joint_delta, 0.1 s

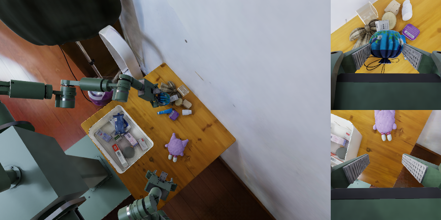R joints 153 -75 54 121 66 -133 -128, 368 -316 173, 23 11 -97, 42 -91 0, 77. L joints -139 -113 133 -54 -14 76 -12, 636 25 66, 37 -28 -88, -61 -79 0, 70. Camera 391 -299 1239, 18 21 -96, 77 -64 0

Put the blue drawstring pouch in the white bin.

R500500500500500500500502 L521497513448509537477494
